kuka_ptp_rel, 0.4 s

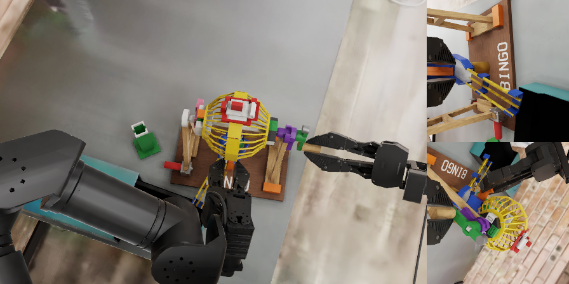R joints 5 -52 4 -105 -20 -18 56, 438 -159 168, 33 90 -29, 85 -15 50, 17. L joints -108 23 -126 -134 -52 24 -80, 410 7 130, 73 -8 -68, 20 98 9, 21. Camera 154 42 1013, 33 0 -94, -1 -100 0

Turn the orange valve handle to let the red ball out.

R: GRIP(11.2)
L: GRIP(12.9)
